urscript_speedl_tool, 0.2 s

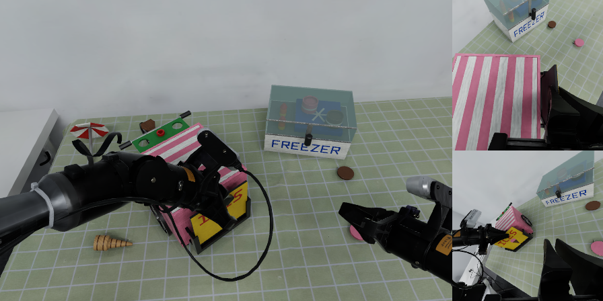R 188 444 245, -56 41 72, 73 65 21, 16. L -23 462 288, 46 82 35, 60 0 -80, 5. Camera 606, -3 75 66, 100 5 0

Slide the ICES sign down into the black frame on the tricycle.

speedl(in_tool([0.000, 0.000, 0.000, 0.00, 0.00, 0.00]), a=5) # right
rq_move(211) # right
speedl(in_tool([-0.015, 0.000, 0.022, 0.00, 0.04, 0.01]), a=5) # left
rq_move(255) # left
